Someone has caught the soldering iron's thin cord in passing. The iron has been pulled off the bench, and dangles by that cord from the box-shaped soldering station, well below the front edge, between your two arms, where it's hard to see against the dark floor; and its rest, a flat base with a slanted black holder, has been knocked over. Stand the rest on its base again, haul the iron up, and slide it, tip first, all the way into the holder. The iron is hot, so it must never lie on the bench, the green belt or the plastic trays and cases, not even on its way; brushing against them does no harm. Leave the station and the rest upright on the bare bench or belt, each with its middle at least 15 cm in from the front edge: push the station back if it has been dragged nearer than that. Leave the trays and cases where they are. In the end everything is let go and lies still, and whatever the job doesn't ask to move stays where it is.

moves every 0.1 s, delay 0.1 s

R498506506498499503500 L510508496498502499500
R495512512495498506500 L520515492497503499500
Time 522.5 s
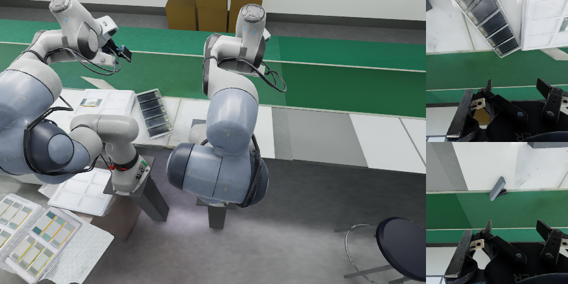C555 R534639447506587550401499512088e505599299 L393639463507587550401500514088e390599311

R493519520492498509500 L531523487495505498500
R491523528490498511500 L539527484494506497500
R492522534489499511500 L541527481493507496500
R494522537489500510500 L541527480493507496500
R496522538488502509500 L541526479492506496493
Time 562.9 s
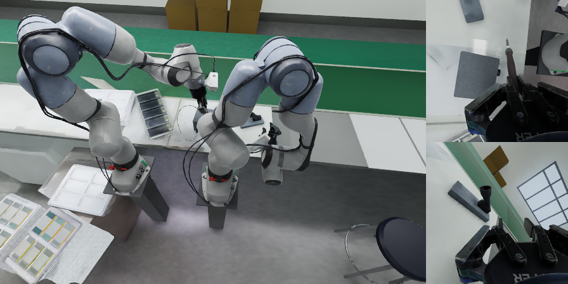C555 R575708423511511599557418503047e550584373 L494691427525596485503484401016e392572378

L553495519504483493490
L542496513501487495490
L537496512501488495490
L534496511500489495490
L533495510501489494490
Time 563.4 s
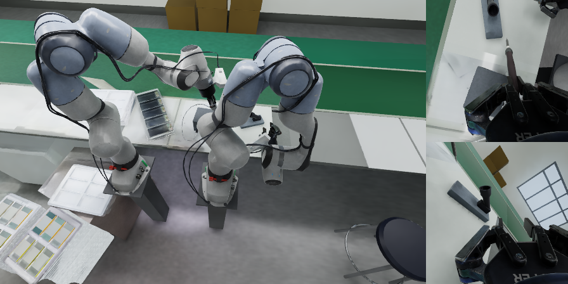C555 R575708423511511599557418503047e550583373 L506692435532595497518491402016e401572380

L531495508500491494490
L525495503499493496490
L523495502499494496490
L522494501499494496490
L522494502499494496490
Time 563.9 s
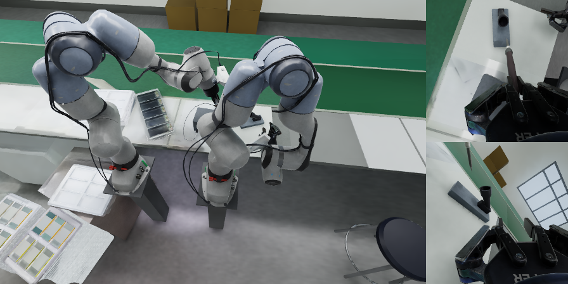C555 R575708423511511599558418503047e550583373 L511692439535593503525494403016e405573381

L521495502499494496490
L521495502498494496490
L521496502499494496490
L520496500498495496490
L518495498498496497490
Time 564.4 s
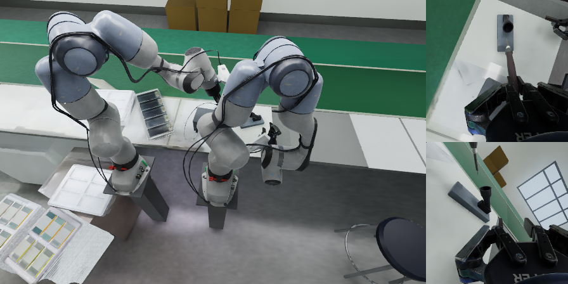C555 R575708423511511599558419503047e550583373 L514692441537593507529495404016e407573381

L516495496497497497490
L514494496497497498490
L514494495497497498490
L513494495497497498490
L511496495498498498490
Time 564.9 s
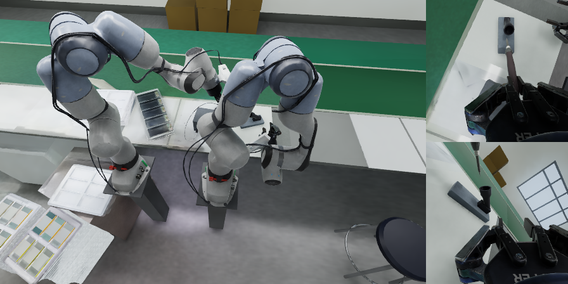C555 R575708423511511599558419503047e550583373 L516691442538592507531495405016e408573381

L507498497
L503500499
hold
hold
hold
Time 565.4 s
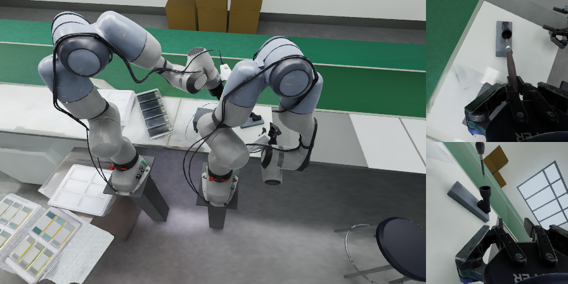C555 R575708423511511599558419503047e550583373 L518691441540592507532493406016e410573381

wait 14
L501501500
L503503500
L505504500
L507506501
L509508501500501499490
L510509501
L513510502
L515510502
